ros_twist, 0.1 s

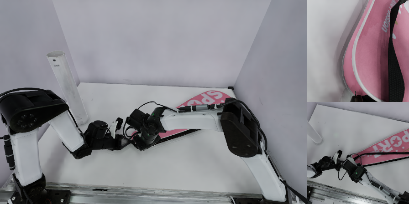R 239 50 46, 26 20 -94, -62 79 0, 23. L 268 127 20, 44 -73 -53, -40 -69 60, 0. Camera -174 7 670, 75 1 -66, 3 -100 2

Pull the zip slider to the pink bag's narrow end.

right_twist: {linear: {x: -0.003, y: 0.005, z: -0.006}, angular: {x: -0.07, y: 0.05, z: -0.02}}
right_gripper: {position: 0.029}
left_twist: {linear: {x: 0.006, y: 0.014, z: -0.016}, angular: {x: 0.07, y: 0.06, z: 0.11}}
left_gripper: {position: 0.000}
